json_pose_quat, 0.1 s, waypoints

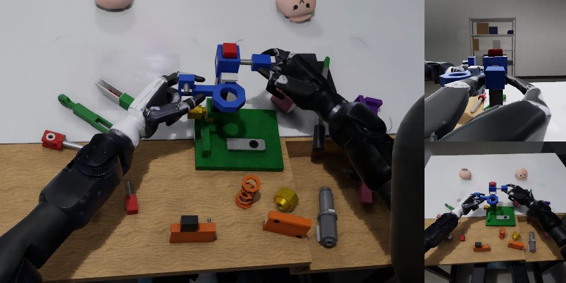R 585 -31 194, 3 97 25, 100 -3 -1, 21, tips -3 96 168, -4 136 184, -16 93 120, -33 96 122, -55 97 120. L 535 81 180, -1 -98 22, 100 -2 -5, 31, tips 0 110 158, 0 164 168, 8 104 106, 27 105 107, 46 109 110. Camera 3 195 849, 53 -16 -83, -9 -99 13
{"right": {"position": [0.585, -0.031, 0.194], "rotation": [0.555, -0.441, -0.423, -0.564], "gripper": 0.021, "thumb": [-0.003, 0.096, 0.168], "index": [-0.004, 0.136, 0.184], "middle": [-0.016, 0.093, 0.120], "ring": [-0.033, 0.096, 0.122], "little": [-0.055, 0.097, 0.120]}, "left": {"position": [0.535, 0.081, 0.180], "rotation": [0.535, 0.432, 0.452, -0.569], "gripper": 0.031, "thumb": [0.000, 0.110, 0.158], "index": [0.000, 0.164, 0.168], "middle": [0.008, 0.104, 0.106], "ring": [0.027, 0.105, 0.107], "little": [0.046, 0.109, 0.110]}}

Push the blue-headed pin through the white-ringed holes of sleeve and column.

{"right": {"position": [0.585, -0.029, 0.197], "rotation": [0.554, -0.440, -0.424, -0.565], "gripper": 0.000}, "left": {"position": [0.536, 0.082, 0.179], "rotation": [0.534, 0.431, 0.452, -0.570], "gripper": 0.037, "thumb": [0.000, 0.111, 0.158]}}
